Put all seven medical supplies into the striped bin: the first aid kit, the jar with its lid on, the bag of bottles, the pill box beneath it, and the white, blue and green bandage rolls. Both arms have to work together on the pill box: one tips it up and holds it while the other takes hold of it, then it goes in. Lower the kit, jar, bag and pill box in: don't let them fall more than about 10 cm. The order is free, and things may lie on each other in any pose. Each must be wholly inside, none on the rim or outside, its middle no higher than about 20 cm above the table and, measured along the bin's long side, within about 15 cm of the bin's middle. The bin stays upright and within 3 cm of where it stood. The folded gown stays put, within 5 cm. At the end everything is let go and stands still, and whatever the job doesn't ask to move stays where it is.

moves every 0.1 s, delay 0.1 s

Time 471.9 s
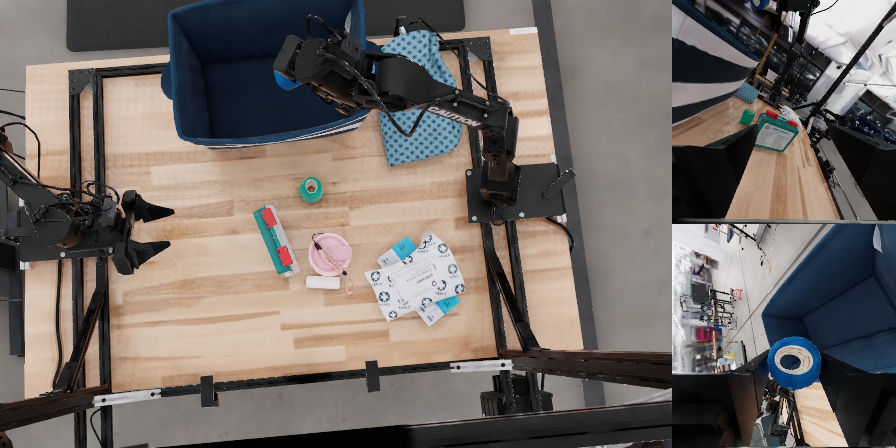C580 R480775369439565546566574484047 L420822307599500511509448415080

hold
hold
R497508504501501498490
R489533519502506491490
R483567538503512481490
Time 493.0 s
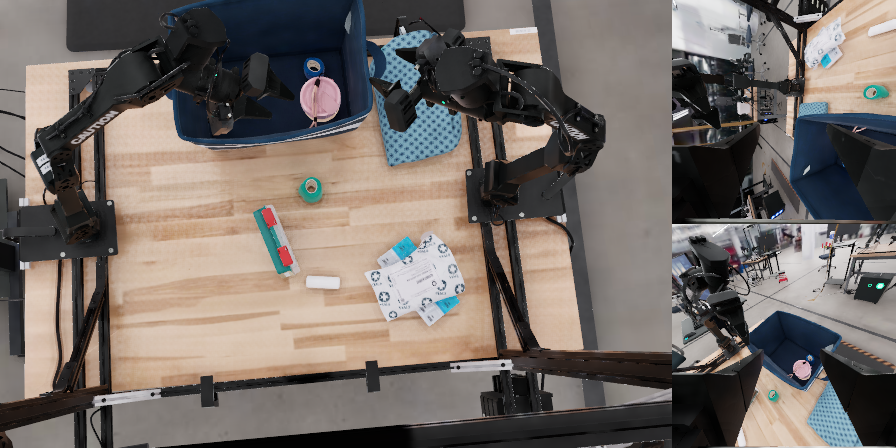C580 R518751359426546549562518577066 L478773351584552487447584493075

hold
hold
hold
L503514492495501505500
L509553471483501518500
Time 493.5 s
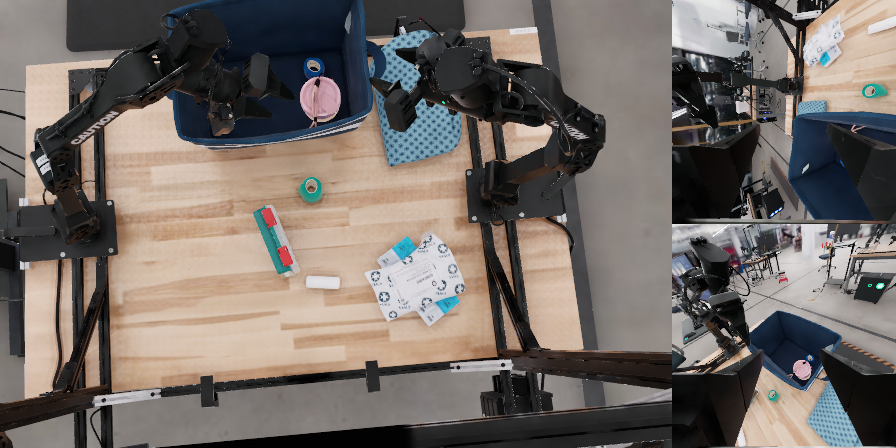C580 R518751359426546549562518577066 L478774351584553487446584493075

L508599443471500534500
L495627421467498548500
L474625416472496553500
L461601426481495548500
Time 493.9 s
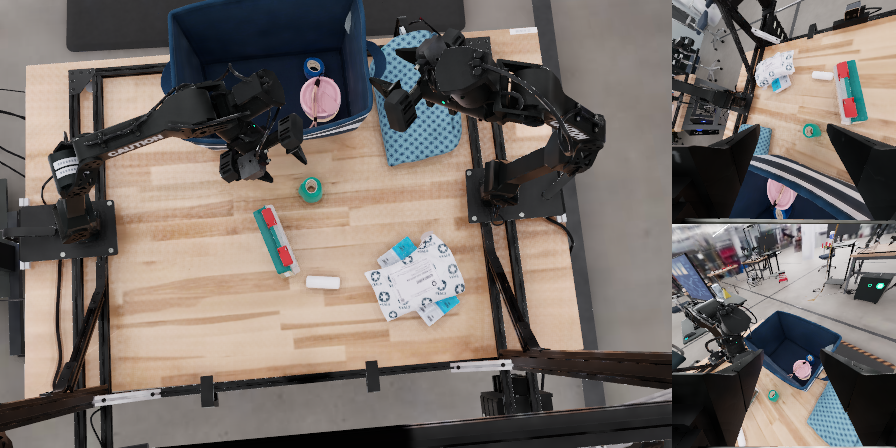C580 R518751359426546549562518577066 L477812326550578464414540469075

L466562453490496533500
L484524481496498514500
L496505498
L500501501
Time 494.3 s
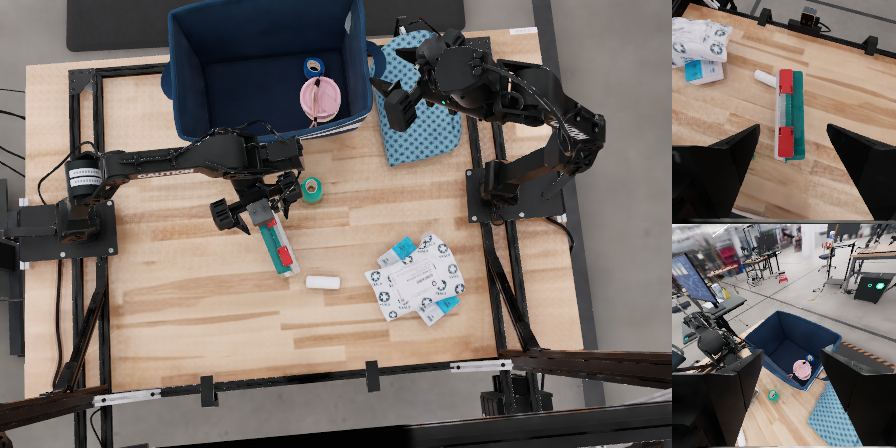C580 R518751359426546549562518577066 L466834310520587454408501461075

hold
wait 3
L502504497
L503509493
L504512492
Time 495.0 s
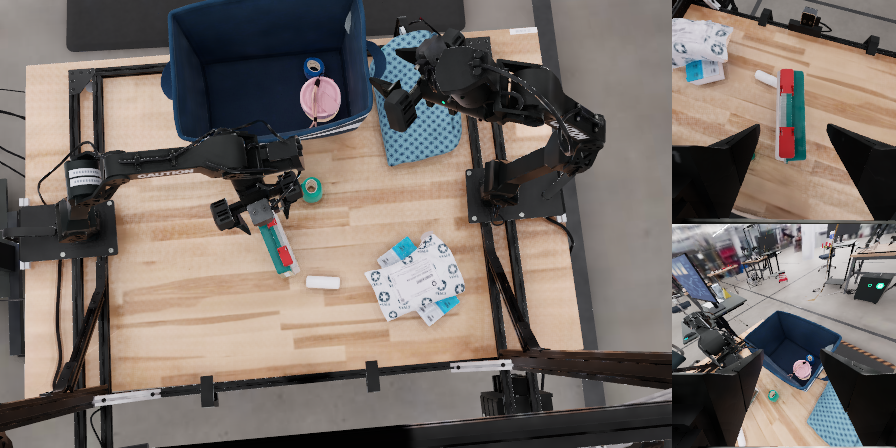C580 R518752359426546549562518577066 L467835309520586454408501462075

L503513492500501500500
L503510494
L503511494
L502512494
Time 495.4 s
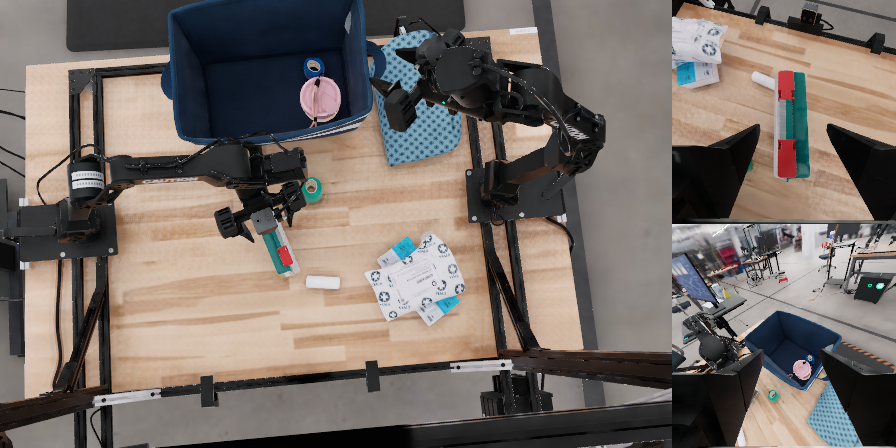C580 R518752359426546549562518577066 L468839306520586454407502463075

L502513494
L502511495
L502510495
L502509495
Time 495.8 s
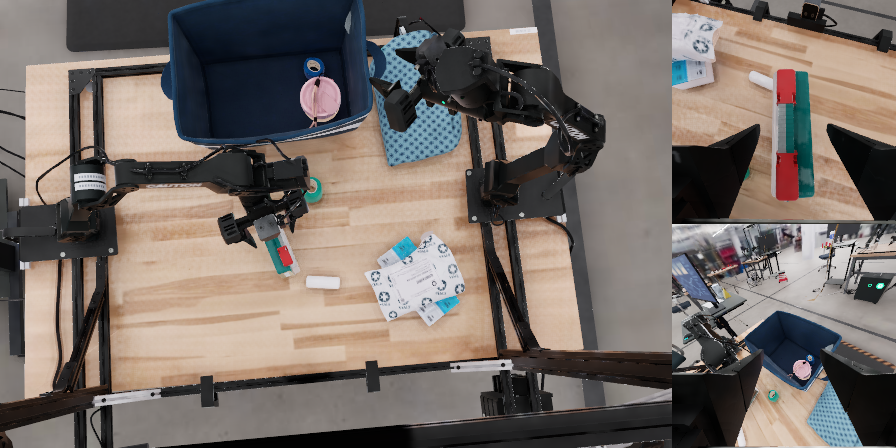C580 R518752359426546549562518577066 L469844304520586454407502463075

L502508496
L502507497
L501505498
L500503499500500501460
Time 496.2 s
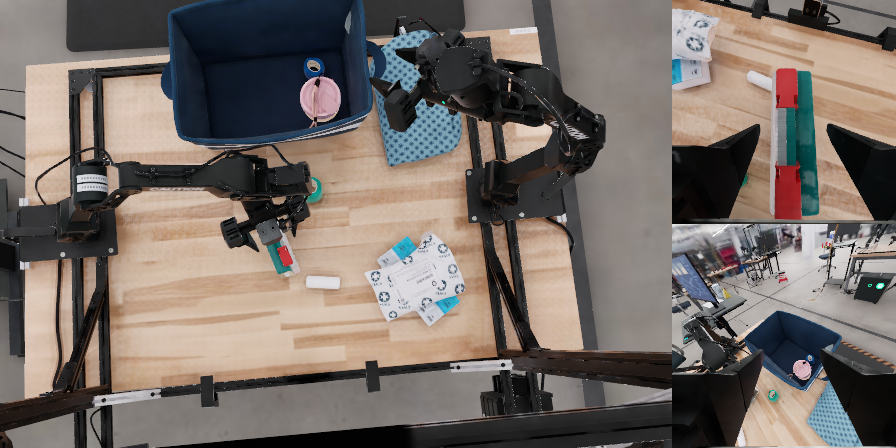C580 R518752359426546549562518577066 L470846302520586454407502463075

L500501500500501501460
L500501500500500500460
L500501501500500500460
L499501500500500500460
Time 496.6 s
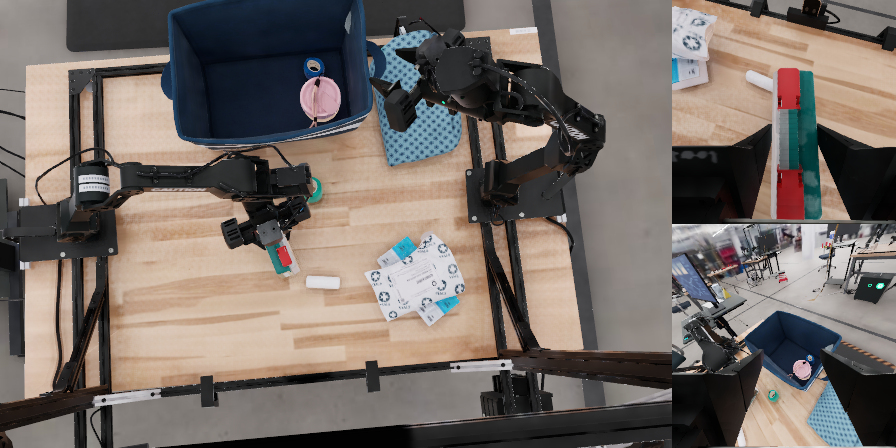C580 R518752359426546549562518577066 L470847302519587454407501463046

L500501500500500500460
L499495501
L499489502
L499485504
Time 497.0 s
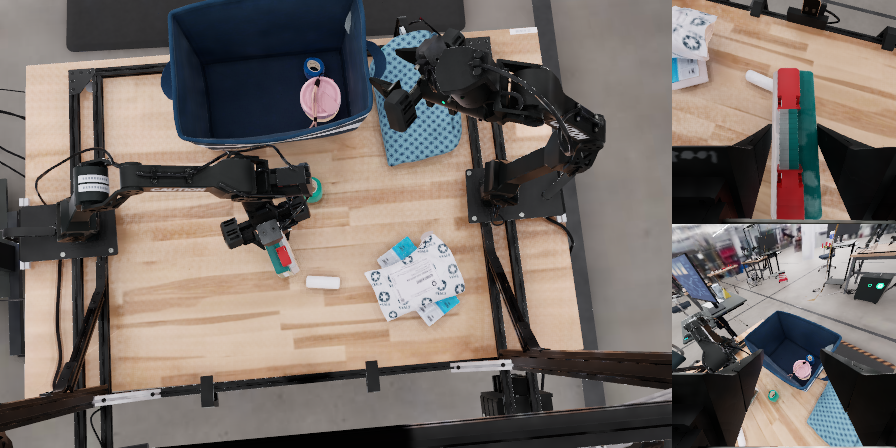C580 R518752359426546549562518577066 L469846302519587454407500463046

L499483503
L500489502
L500494500
L500497500
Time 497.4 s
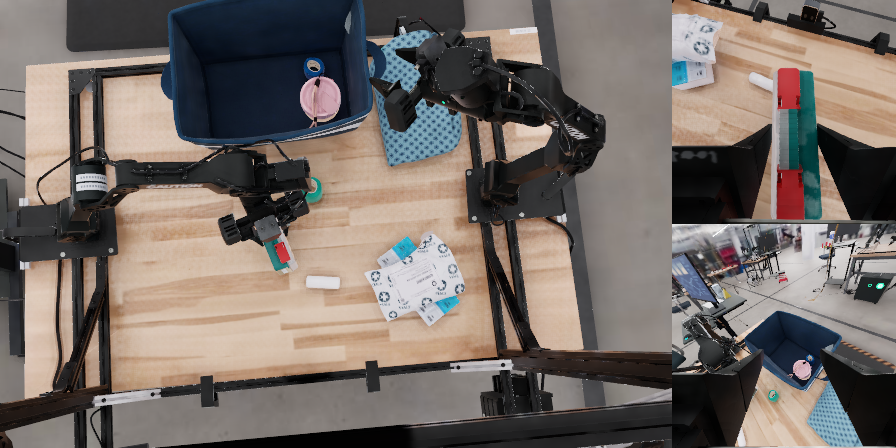C580 R518751359426546549562518577066 L469842303519587454407500462046

L501498500
L501497500
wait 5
L501499501
L501494503501497500490
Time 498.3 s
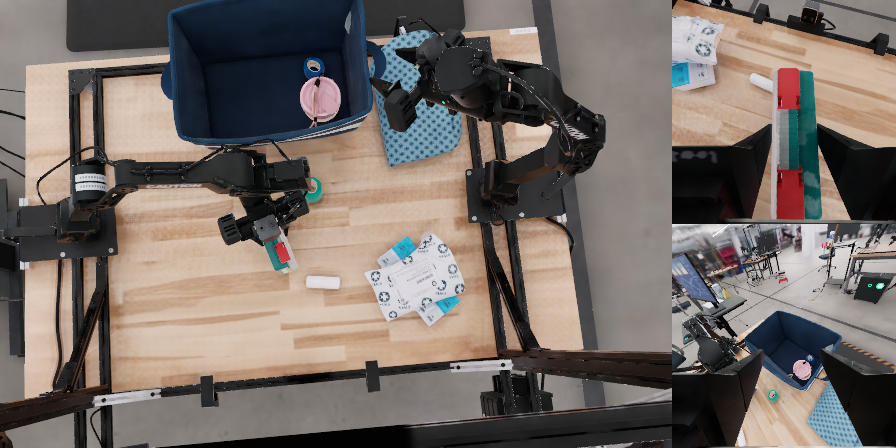C580 R518751359426546549562518577066 L469841303519587454407501463046

L502488507502493500490
L503481512502488500490
L504474516502485499490
L503468519502482498490
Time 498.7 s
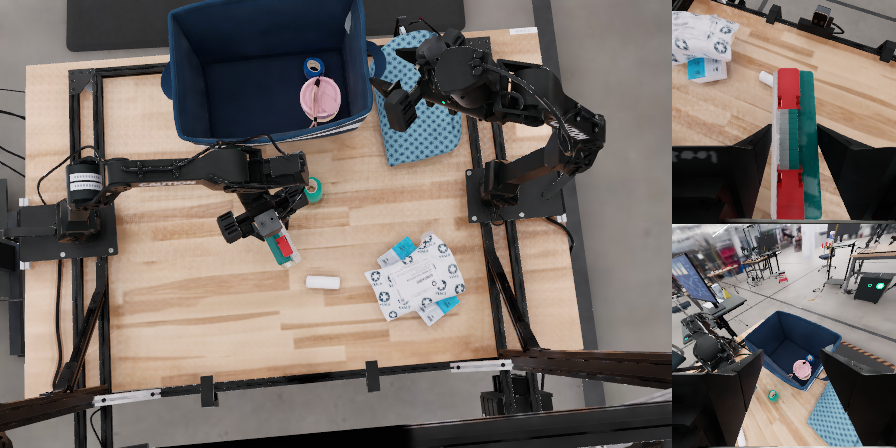C580 R518751359426546549562518577066 L470835307524588458412502453046

L502463521502479498490
L500458524502476497490
L497454525501473496490
L494450527500471494490
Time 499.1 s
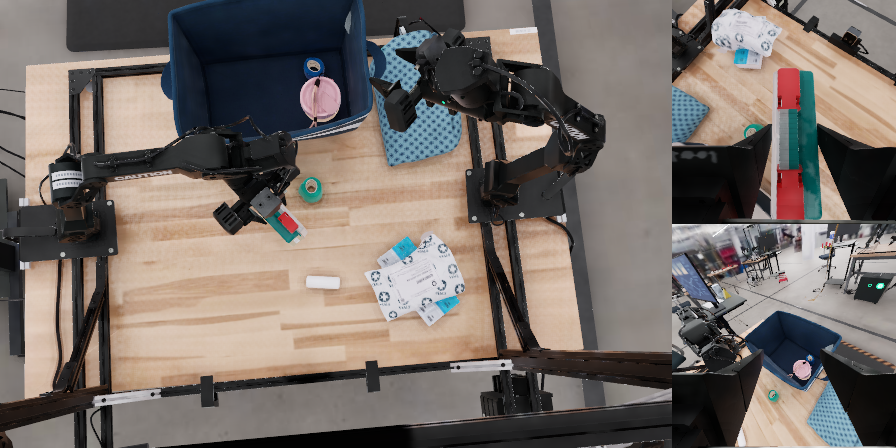C580 R518751359426546549562518577066 L471820315538588471430507429046

L490447528498470493490
L485444527497469492490
L481443528496468491490
L477443527495467489490
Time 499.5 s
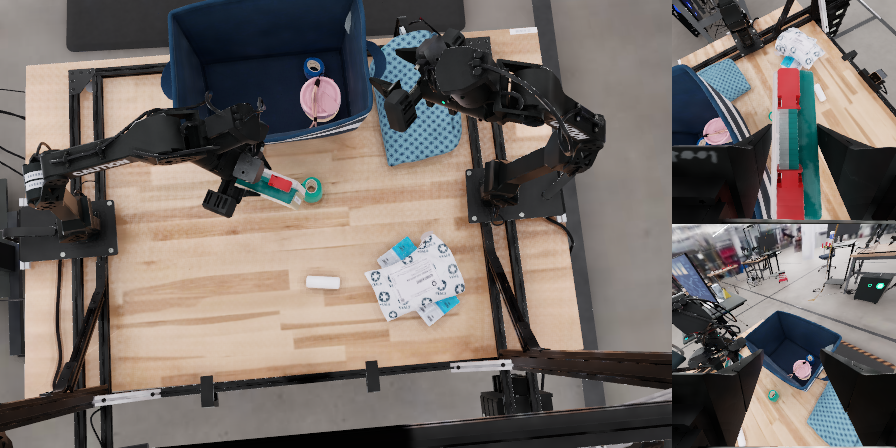C580 R518751359426546549562518577066 L466799326555583490466511406046

L472443525493467487490
L468443524492468486490
L465446522491470485490
L462449519491471484490
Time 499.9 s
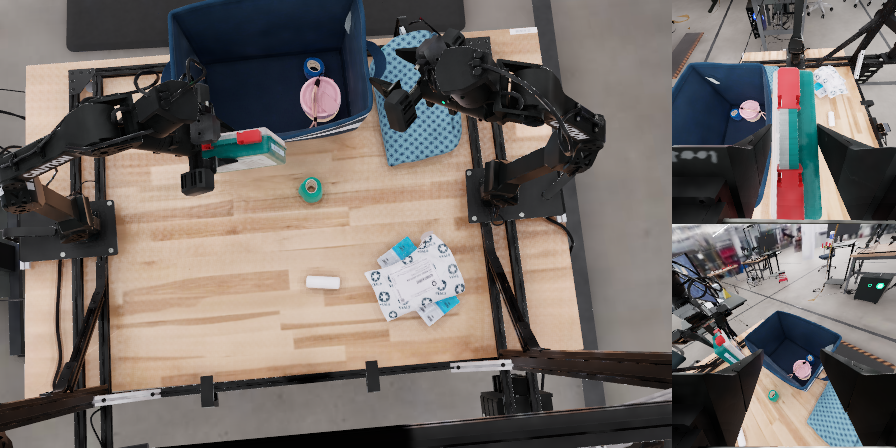C580 R518751359426546549562518577066 L455776336569572511512504401046

L461452517491472483490
L460456514491475483490
L461461511491478483490
L462465509492480484490
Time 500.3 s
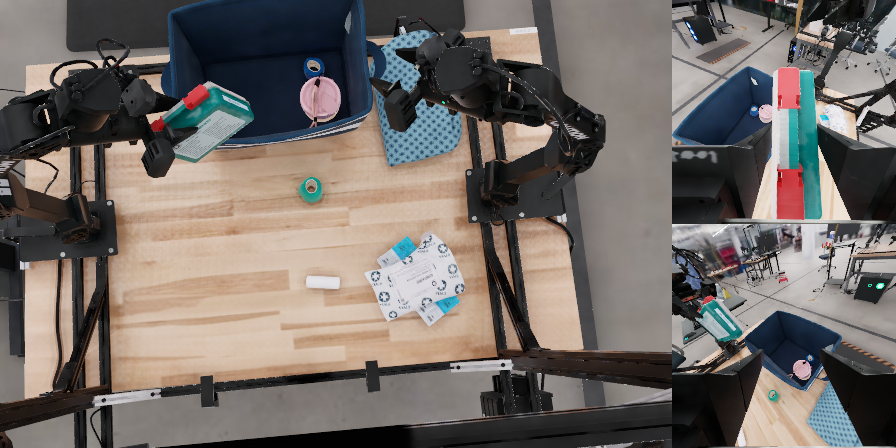C580 R518751359426546549562518577066 L439757342576557531546486412046

L466470507493483485490
L470476505494485487490
L475482504495488490490
L482487502496492492490
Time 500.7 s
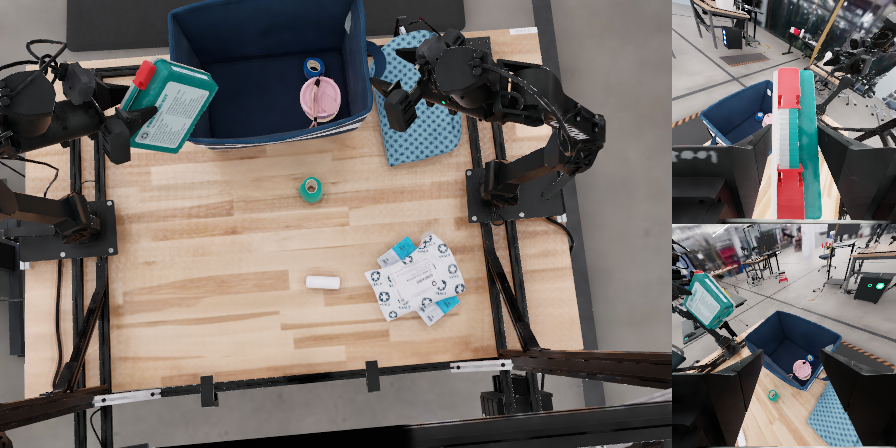C580 R518751359426546549562518577066 L426746344577546544560468427046

L489492502497495495490
L496498501
hold
hold
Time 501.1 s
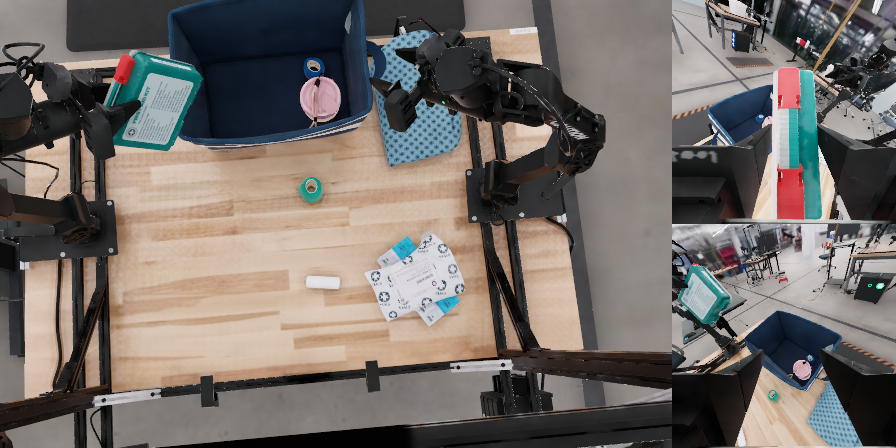C580 R518751359426546549562518577066 L422743344577543547563462432046

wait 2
L505502503
L516509511498497503490
L531520521495493506490
L544531531493490508490
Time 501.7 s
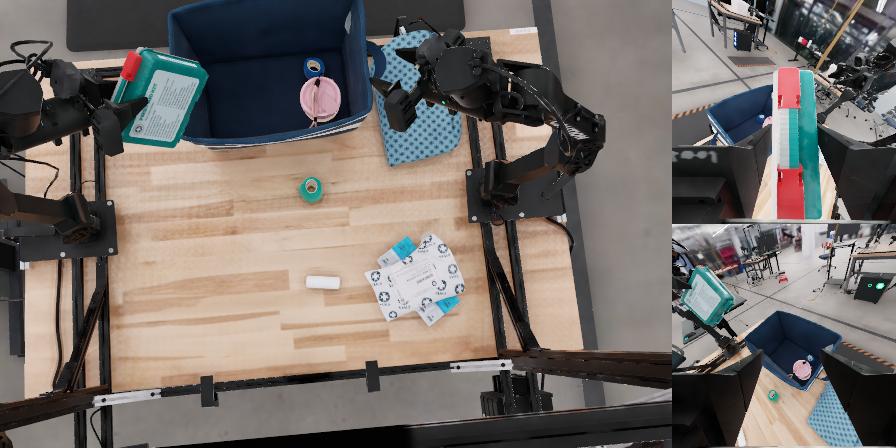C580 R518751359426546549562518577066 L426745347575545549565463434046

L554544539491487510490
L560558545490485512490
L559570549491483514490
L556581550492482515490
